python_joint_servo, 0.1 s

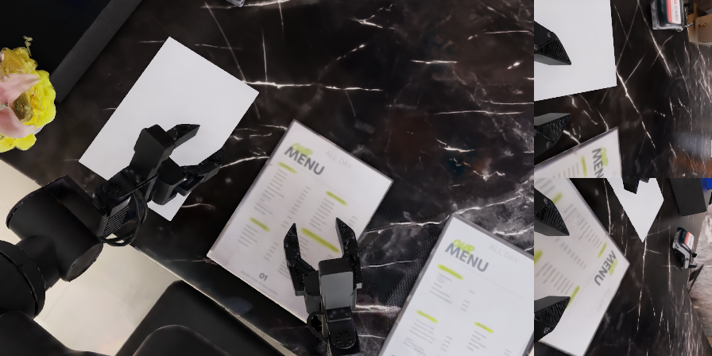R joints 7 -25 42 -106 -9 22 2, 350 40 59, 59 59 -54, 71 -71 0, 69. L joints 34 18 4 -116 17 22 0, 354 284 52, 79 -7 -61, -7 -100 2, 56. Camera 173 10 1172, 17 13 -98, 61 -79 0
right.servo_j([0.114, -0.429, 0.725, -1.844, -0.155, 0.383, 0.028])
right.gripper.move(0.069)
left.servo_j([0.597, 0.308, 0.066, -2.017, 0.301, 0.386, 0.002])
left.gripper.move(0.056)

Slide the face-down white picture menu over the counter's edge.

right.servo_j([0.115, -0.430, 0.724, -1.846, -0.157, 0.382, 0.027])
right.gripper.move(0.070)
left.servo_j([0.632, 0.328, 0.087, -2.029, 0.363, 0.370, 0.056])
left.gripper.move(0.063)
